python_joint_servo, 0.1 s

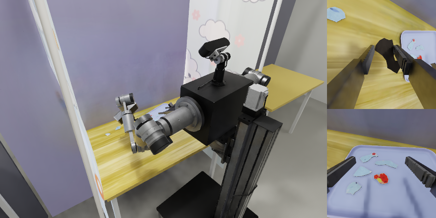R joints 97 -110 -95 -92 -5 39 -15, 501 -107 79, 86 21 -47, 23 -97 -1, 84. L joints -117 -103 111 -95 -13 93 -33, 546 147 96, 36 -43 -83, -1 -89 46, 32. Camera -445 691 940, 63 -53 -56, -65 -76 0
right.servo_j([1.691, -1.914, -1.657, -1.611, -0.092, 0.689, -0.262])
right.gripper.move(0.084)
left.servo_j([-2.044, -1.793, 1.929, -1.658, -0.229, 1.631, -0.571])
left.gripper.move(0.032)

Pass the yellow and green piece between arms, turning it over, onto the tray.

right.gripper.move(0.085)
left.servo_j([-2.007, -1.740, 1.938, -1.780, -0.378, 1.556, -0.350])
left.gripper.move(0.028)
